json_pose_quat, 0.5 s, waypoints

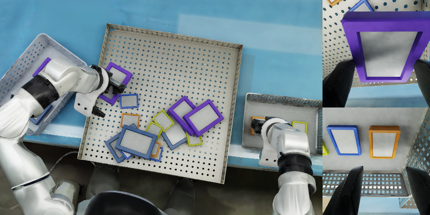R 331 -270 66, 33 4 -94, -15 99 -1, 50. L 328 153 103, 27 -18 -95, 29 95 -9, 65. Camera 135 -35 966, 19 5 -98, 25 -97 0
{"right": {"position": [0.331, -0.270, 0.066], "rotation": [0.167, -0.074, 0.983, 0.006], "gripper": 0.050}, "left": {"position": [0.328, 0.153, 0.103], "rotation": [0.150, 0.140, 0.976, -0.070], "gripper": 0.065}}

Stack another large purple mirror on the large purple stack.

{"right": {"position": [0.331, -0.270, 0.065], "rotation": [0.166, -0.074, 0.983, 0.006], "gripper": 0.051}, "left": {"position": [0.338, 0.242, 0.109], "rotation": [0.154, -0.170, 0.973, -0.006], "gripper": 0.051}}
